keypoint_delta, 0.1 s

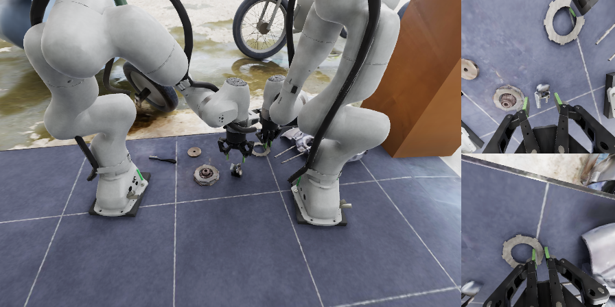R 175 770 870, -1 100 0, 89 1 45, 22. L 21 700 704, 1 100 0, 98 -1 -20, 62. Camera 788, 0 69 72, 100 0 0

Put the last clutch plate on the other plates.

R490474493521500512481499492 L455479553504501499494500498
